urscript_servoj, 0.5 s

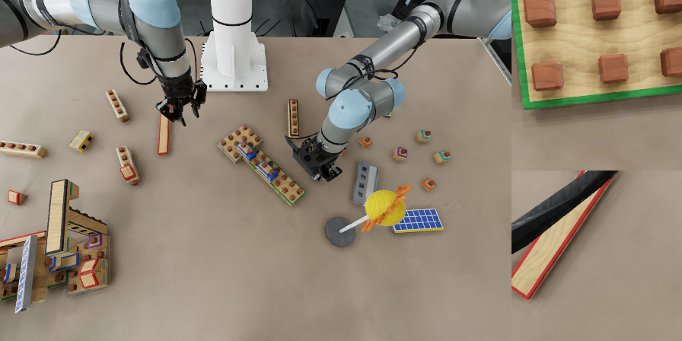R joints 28 -56 112 -106 108 -150, 367 -128 152, 1 1 -100, -62 79 0, 43. L joints -38 -118 -88 -103 -115 -5, 482 248 16, 0 0 -100, -83 -55 0, 64. Camera 800 5 697, -43 7 -90, 6 100 5
servoj([0.4918, -0.9832, 1.9531, -1.8481, 1.8782, -2.6118]) # right
rq_move(131) # right
servoj([-0.6575, -2.0680, -1.5280, -1.8036, -2.0047, -0.0872]) # left
rq_move(69) # left

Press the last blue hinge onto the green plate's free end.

servoj([0.4772, -1.2864, 2.1033, -1.2410, 1.7416, -1.7893]) # right
rq_move(132) # right
servoj([-0.7113, -2.2558, -1.5364, -1.4791, -2.2001, -0.2896]) # left
rq_move(186) # left
